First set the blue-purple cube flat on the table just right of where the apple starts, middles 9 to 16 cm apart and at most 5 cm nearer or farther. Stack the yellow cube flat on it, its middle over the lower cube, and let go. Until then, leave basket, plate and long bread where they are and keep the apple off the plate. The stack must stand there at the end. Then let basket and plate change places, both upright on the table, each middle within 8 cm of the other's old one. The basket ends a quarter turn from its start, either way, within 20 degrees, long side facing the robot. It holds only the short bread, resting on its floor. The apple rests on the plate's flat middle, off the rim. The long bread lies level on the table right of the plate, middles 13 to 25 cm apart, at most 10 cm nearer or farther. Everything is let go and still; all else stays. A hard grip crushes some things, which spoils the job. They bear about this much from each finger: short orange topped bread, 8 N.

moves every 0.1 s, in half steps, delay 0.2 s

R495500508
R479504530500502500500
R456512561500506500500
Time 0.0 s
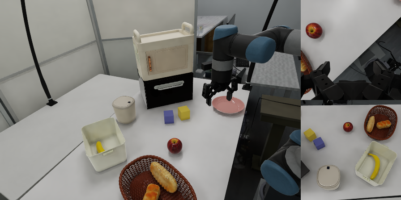C532 R561610421502600500596498527085

R432524595500510500500
R414538618500512500500
R399558639498514501500
R389580650498516501500
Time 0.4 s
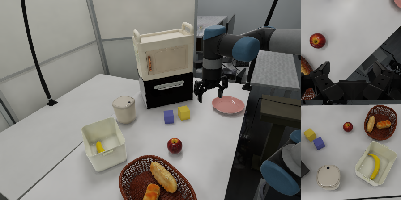C532 R550613437502600500597498522085

R384604654498516501500
R386626650500516500500
R392642639500516500500
R404650625500516500500
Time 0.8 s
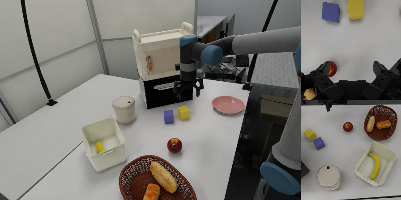C532 R530630465501600500599499512085

R419648603498514501500
R435636581498510501500
R451608557498508501500
R471572533
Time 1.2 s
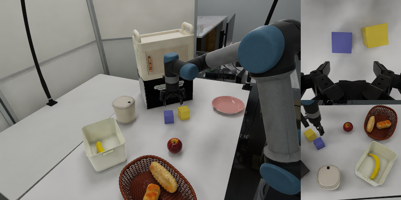C532 R514656485500600500600500503085

R489534512
R497512499
R499502498
hold
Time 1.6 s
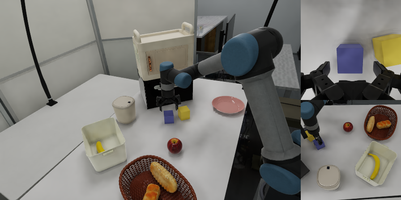C532 R510665490500600500600500501085

R501504497
R501504497
R501504497
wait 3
R499510498
R499516498
R499522498
R499520498
R499518498
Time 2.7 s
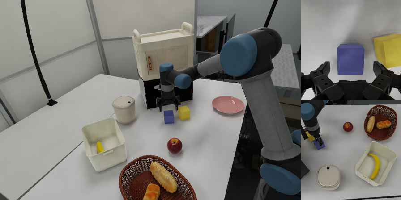C532 R510667490500600500600500501085

R500516500
R500514500
R500514500
R500512500
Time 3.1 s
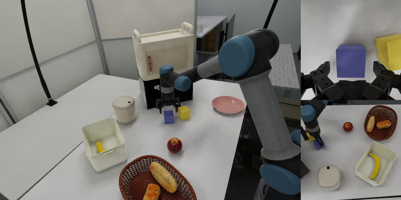C532 R510670490500600500600500502085

R499512498
R499510498
R499510498
R500508500
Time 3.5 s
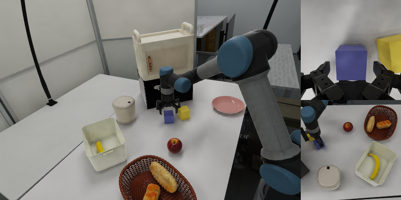C532 R510672490500600500600500502085

R500508500
R502508499
R502508499
R502506499
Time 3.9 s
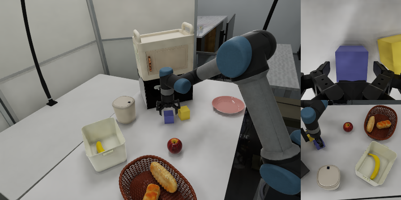C532 R510673490500600500600500502085

R500506500
R500506500
R500508500
R500508500
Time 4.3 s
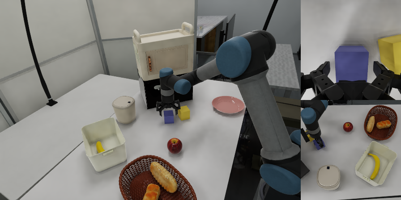C532 R510674490500600500600500502085

R500508500
R500506500
R500506500
R502504499
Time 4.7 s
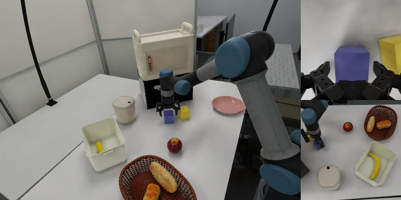C532 R509675490500600500600500502085

hold
hold
hold
hold
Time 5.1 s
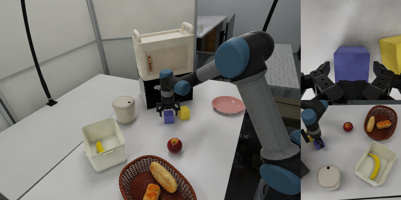C532 R510676490500600499600500502085

R500498500500500500460
R500498500500500500460
R500498500500500500460
R498498501500500500460
R498498501500500500460
